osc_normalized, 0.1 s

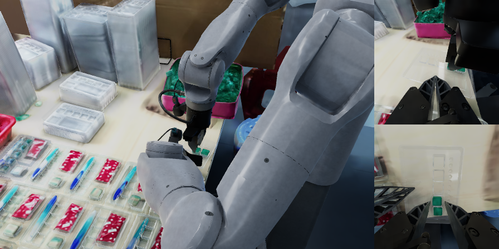R 301 -22 24, 0 1 -100, 6 -100 -1, 30. L 327 37 20, 26 -72 -64, -94 -34 0, 0. Camera -28 677 759, 35 -68 -65, -88 -47 2

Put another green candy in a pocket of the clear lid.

[-0.002, -0.008, 0.075, -0.010, 0.013, -0.039, 0.20, 0.000, 0.000, 0.000, 0.000, 0.000, 0.000, 1.00]
